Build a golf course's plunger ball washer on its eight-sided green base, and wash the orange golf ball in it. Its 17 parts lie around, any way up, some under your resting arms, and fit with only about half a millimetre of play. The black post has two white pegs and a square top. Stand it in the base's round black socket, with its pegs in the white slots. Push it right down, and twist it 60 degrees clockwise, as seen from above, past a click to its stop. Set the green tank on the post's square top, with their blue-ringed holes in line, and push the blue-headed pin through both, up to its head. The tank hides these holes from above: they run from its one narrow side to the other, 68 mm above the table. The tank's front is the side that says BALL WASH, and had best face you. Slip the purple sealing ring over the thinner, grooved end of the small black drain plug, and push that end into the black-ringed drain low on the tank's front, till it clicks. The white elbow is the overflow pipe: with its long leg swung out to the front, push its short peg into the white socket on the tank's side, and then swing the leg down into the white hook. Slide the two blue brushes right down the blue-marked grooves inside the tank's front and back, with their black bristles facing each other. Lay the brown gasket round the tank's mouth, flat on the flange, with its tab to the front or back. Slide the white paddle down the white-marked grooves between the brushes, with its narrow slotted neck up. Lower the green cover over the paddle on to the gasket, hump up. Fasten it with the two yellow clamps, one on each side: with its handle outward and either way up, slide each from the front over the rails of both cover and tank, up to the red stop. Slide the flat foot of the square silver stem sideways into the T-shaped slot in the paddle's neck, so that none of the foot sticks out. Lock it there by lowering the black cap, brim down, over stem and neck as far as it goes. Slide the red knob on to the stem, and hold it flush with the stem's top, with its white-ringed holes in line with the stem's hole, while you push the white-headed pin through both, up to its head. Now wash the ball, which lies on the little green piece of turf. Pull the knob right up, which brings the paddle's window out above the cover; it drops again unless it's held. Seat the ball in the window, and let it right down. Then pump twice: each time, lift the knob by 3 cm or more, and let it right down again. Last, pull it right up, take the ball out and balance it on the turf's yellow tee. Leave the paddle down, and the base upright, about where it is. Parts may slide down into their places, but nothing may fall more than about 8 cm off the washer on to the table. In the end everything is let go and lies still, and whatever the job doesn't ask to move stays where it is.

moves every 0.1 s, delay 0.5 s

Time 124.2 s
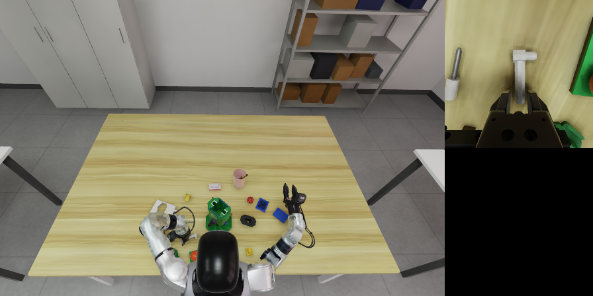C550 R582714378501491600406465498036e556737302 L461780337501600499533499406021e441695323

hold
L500500500500500500479
L500500500500500500479
L500500500500500500489
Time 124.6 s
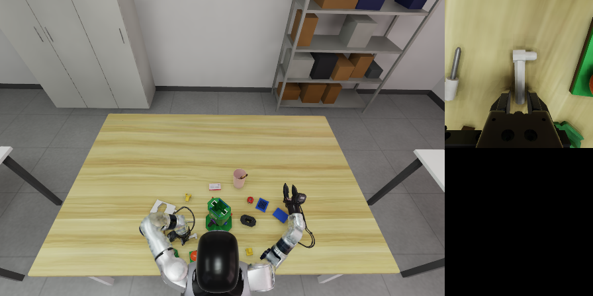C550 R582714378501491600406465498036e556737302 L461780337501600499533498406021e441695323

L500500500500500500490
L500500500500500500490
hold
hold
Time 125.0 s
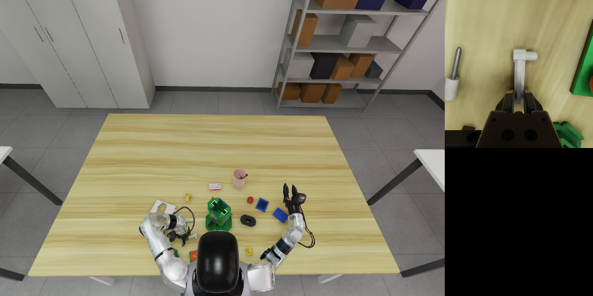C550 R582714378501491600406465498036e556737302 L461780337501600499533499406011e441695323

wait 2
L500497500
L500494499
L500488500
L501484499
L502479498
L503476495499499500490e500479495
L510471494499494495490e497477492
L516468492498490492490
L517463508503485486490
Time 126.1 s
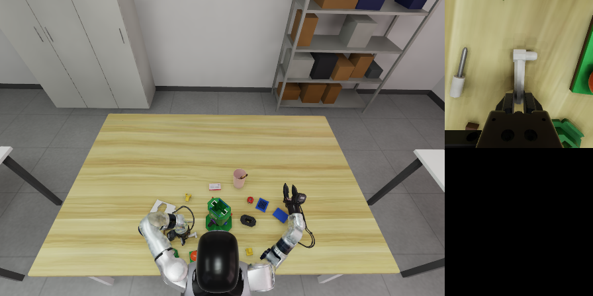C550 R582714378501491600406465498036e556737302 L461777338502600500533500406011e441693322

L517457525508484482490
L512457543514484479490
L509460550517485479490
L509468559522487478490
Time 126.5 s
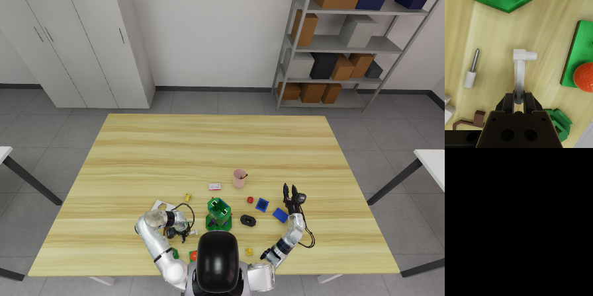C550 R582714378501491600406465498036e556737302 L463767338504600501537500407011e439686320

L510474565525487476490
L520494556524489476490
L527510546522490476490
L531513529517493480490
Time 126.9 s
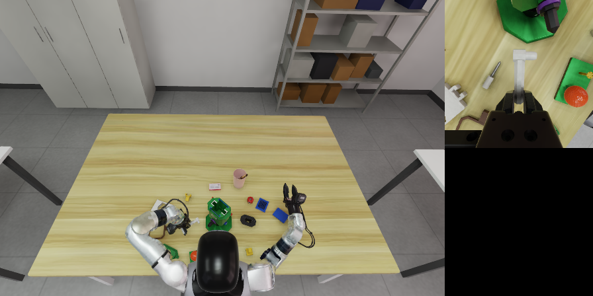C550 R582714378501491600406465498036e556737302 L466754346522597514554499416011e435681313

L527507519513494484490
L519501511508496490490
L514501506505497493490
L508497505503498496490
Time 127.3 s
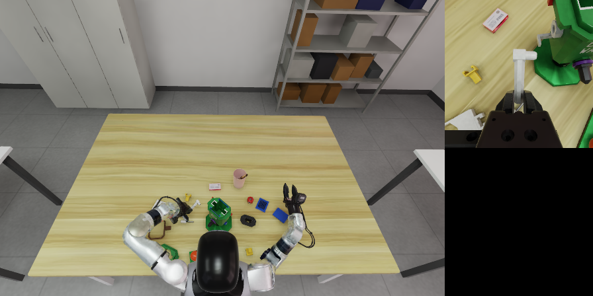C550 R582714378501491600406465498036e556737302 L470751363542582539567502425011e432686312

L505496504502498497490
L504496503e498504498
L504496503
L503496503
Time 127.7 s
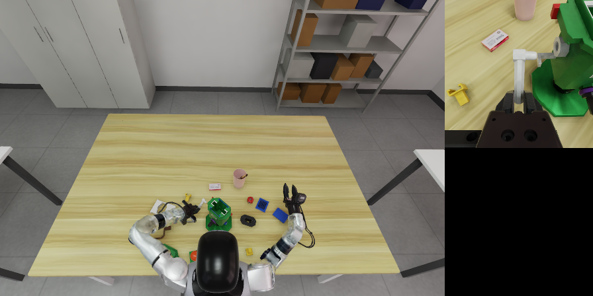C550 R582714378501491600406465498036e556737302 L477756368551569551571499430011e433694316

L502495504
L501497502
L501497502
hold
